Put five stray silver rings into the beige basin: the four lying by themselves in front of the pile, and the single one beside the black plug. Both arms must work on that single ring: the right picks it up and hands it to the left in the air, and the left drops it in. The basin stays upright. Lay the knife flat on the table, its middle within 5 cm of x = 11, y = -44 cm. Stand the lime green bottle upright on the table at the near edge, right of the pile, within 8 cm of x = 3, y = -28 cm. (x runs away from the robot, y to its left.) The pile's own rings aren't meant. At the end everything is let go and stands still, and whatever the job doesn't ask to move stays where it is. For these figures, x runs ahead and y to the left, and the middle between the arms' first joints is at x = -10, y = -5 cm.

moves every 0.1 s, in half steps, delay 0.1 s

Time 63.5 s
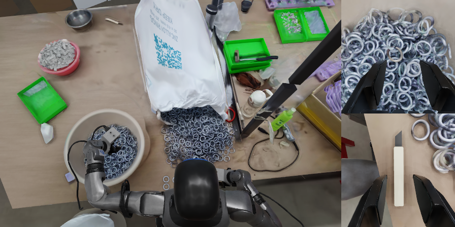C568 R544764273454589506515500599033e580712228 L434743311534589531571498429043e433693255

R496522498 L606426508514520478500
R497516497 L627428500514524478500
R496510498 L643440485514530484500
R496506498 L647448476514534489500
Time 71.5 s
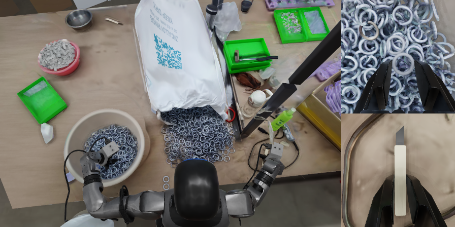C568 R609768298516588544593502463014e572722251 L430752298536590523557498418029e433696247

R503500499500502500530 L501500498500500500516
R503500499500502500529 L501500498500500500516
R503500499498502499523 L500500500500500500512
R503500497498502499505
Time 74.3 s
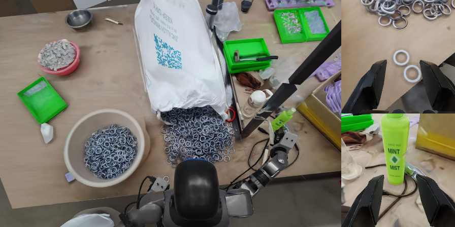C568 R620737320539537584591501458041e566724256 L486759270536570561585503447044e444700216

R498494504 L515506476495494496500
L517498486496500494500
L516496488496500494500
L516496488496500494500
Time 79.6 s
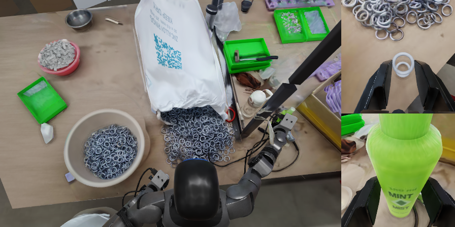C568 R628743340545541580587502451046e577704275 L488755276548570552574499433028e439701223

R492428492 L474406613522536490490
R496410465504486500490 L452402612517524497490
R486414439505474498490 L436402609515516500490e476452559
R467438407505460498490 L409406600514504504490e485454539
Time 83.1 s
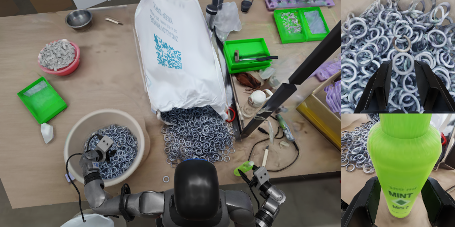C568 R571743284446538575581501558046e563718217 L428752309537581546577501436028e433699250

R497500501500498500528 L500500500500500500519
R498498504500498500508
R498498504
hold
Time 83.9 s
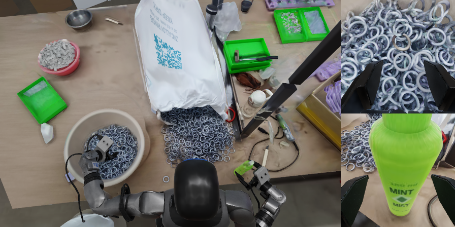C568 R572743284446539575582502558081e563718217 L427750308536582545576501435053e433698250

R516498474 L558430513504512491500
R535494450e520468474 L587424510504520491500
R547488438e525458468 L610420510507524490500
R544482441 L630420499508530492500
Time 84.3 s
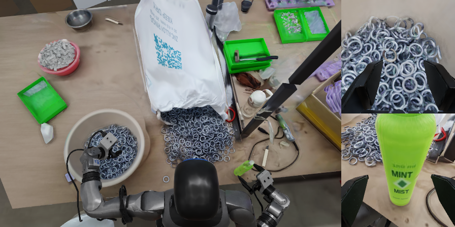C568 R575743278446541573581501559081e565715215 L436740307541582540571499429053e432690247

R536480455507504503500 L640420490508534492500
R526484472506504501500 L645434475511538496500
R517490486e516474488 L644452457511538496500
R509494495e519470487 L632500434507534494500
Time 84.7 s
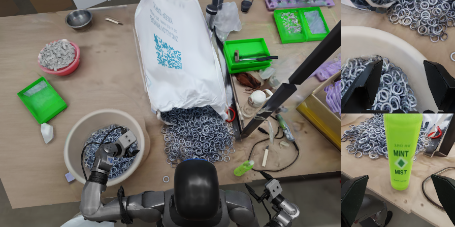C568 R580741271445539574581501559081e568711212 L460729305551579533554500416053e432686245

R503498497 L622534423505532494500
R502498501503504503500 L599574415501526494500e501536478
R505498498 L583596412497520492500e504538482
R505496498 L559612412496512498500
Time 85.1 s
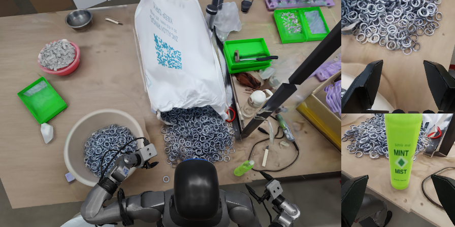C568 R580741271445539574581501559081e570708211 L479735293559577526539502408053e432689243

R505498498e514478493 L549618410493510501500
Re516476494 L537610418494504504500
L528604423491504505500
L516590439493502506500
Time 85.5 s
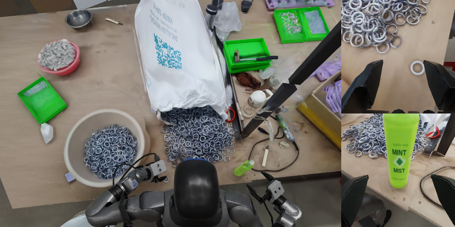C568 R581740271446539574581501559081e572705210 L486754280558578523535501406053e433697240

L513578456494502504500
L510556472
L509542480
Re510484498 L507522484
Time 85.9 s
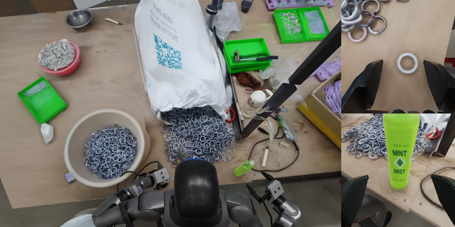C568 R581740271446538575581501559081e572705210 L487766275556580521535501406053e436705238

Re510486498 L511510485
L511502485
L510502487
L510502487
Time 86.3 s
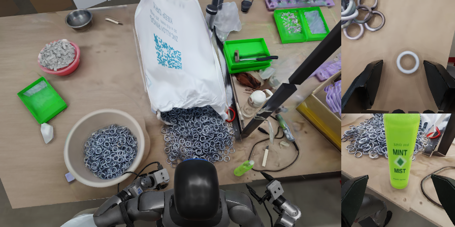C568 R581740270446539575581501558081e573704210 L487768275556580522535501406053e436706238

L510502487
L508502488
L505502489
L502500495
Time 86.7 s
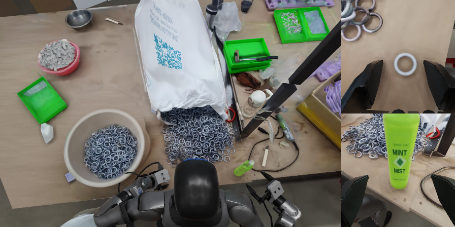C568 R581740271446539575581501558081e573704210 L488768275557580521534501406053e436706237

L502500496
hold
hold
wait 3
L500500500500500500460
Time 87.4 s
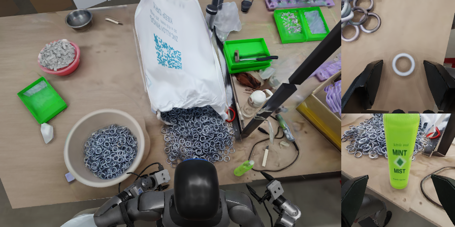C568 R581740271446539575581501558081e573704210 L488768274557580521534500406053e437706237

L500500500500500500460
L499500502500500500471
L499500502500500500483
L499500502502500501483
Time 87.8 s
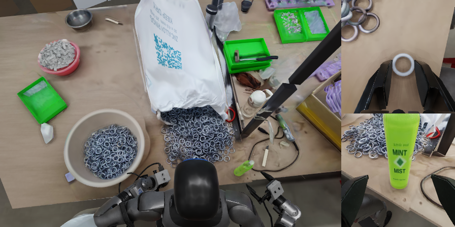C568 R581740271446539575581501558081e573704210 L489768274557580520534500406028e436706237

L499500502500500500483
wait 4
L499486502
L502470505
L503438523503504499490
L508414541504506495490
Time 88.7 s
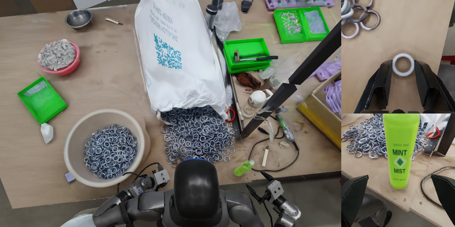C568 R581740271446539575581501558081e573704210 L487766274555581519534499406028e436704238

L494394563504508495490
L485382577503508493490
L464378587505504494490
L453378591506500492490
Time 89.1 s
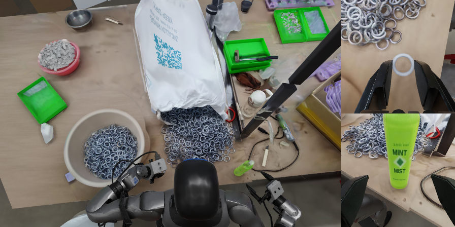C568 R581740271446539575581501558081e573704210 L485752282556581517530500405028e433696244

L429386595505490494490
L415390593507484494490
L391414583506476496490
L373434575507470499490
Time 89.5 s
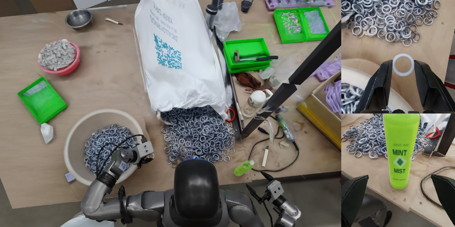C568 R581740271446539575581501558081e573704210 L471734297557580518534496406028e432687247

L358474559506466505490
L351506545506462511490
L358542529502464516490
L365566514498464519490
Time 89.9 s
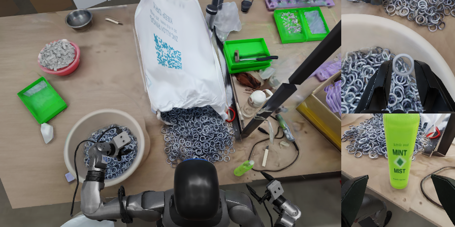C568 R581740271446539575581501558081e573704210 L448732305550582528553497415028e432688247

L387580502494470517490e502542516
L408586496493476515490e506556516
L439574495494486513490
L458560492495492511490
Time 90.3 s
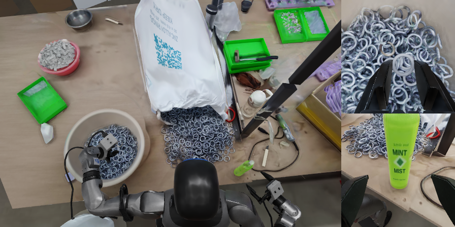C568 R581740271446539575581501558081e573704210 L431746305539586533567498426028e432694249

L477530497499496508490
L487504505
L491492511505500504490
L492488512505500502490
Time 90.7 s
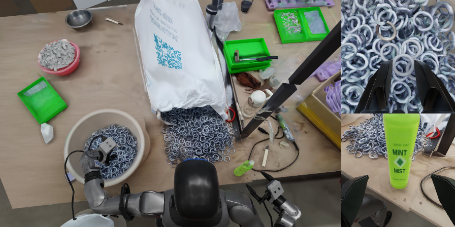C568 R581740271446539575581501558081e573704210 L428753303536588530568497427028e433698250

L492488512505500502490
L493488510505500502490
L495488511
L496490509
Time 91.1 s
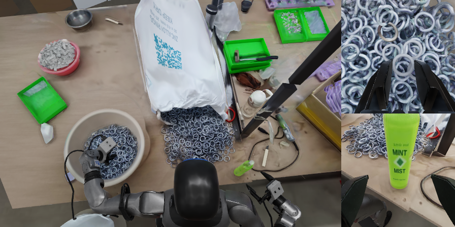C568 R581740271446539575581501558081e573704210 L428753304536588531568498427028e433698251

L498494505
L498496504
hold
hold
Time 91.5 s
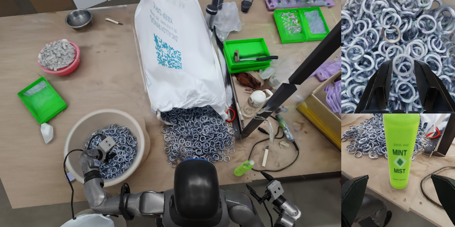C568 R581740271446539575581501558081e573704210 L428752305535588532568499427028e433698251

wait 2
L500500500500500500517
L500502500500500500517
L500502500500500500513
L501502498
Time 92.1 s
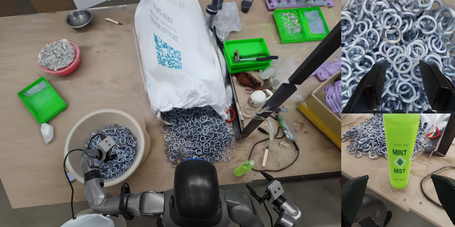C568 R581740271446539575581501558081e573704210 L427751305535588532568500427043e433698251

L501502498
hold
hold
L504486502503500497500
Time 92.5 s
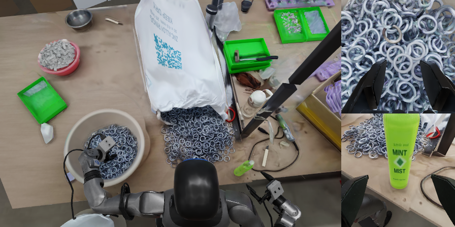C568 R581740271446539575581501558081e573704210 L427751305535588532568500427044e433698251

L505470502505500494500
L511442509512500488500
L516422518516500483500
L518414519519500482500
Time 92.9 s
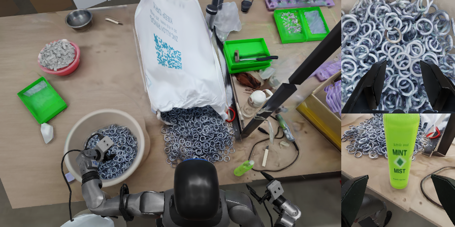C568 R581740271446539575581501558081e573704210 L427746304537586535569500427044e433695249

L517414521519500482500
L515424520518500484500
L514436517515500487500
L510462511509500491500
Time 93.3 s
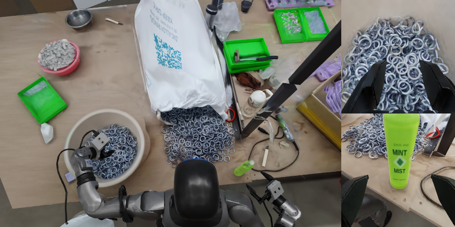C568 R581740271446539575581501558081e573704210 L429734306543580542569500428044e432690248

L508478508504500495500
L505490504
L503494503
L503494503
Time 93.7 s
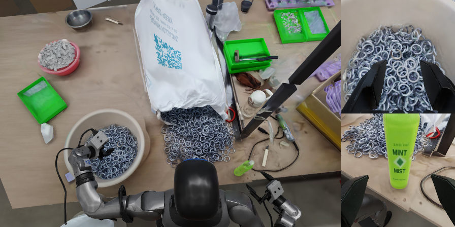C568 R581740271446539575581501558081e573704210 L429731307545578543569500428044e432689247

L504496502
hold
hold
hold
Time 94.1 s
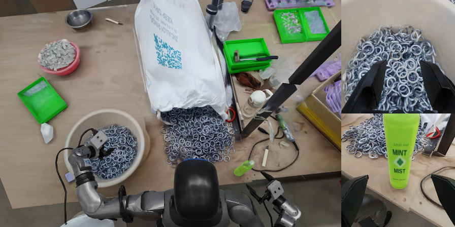C568 R581740271446539575581501558081e573704210 L430731307545578543569500428044e432689247

hold
hold
hold
hold
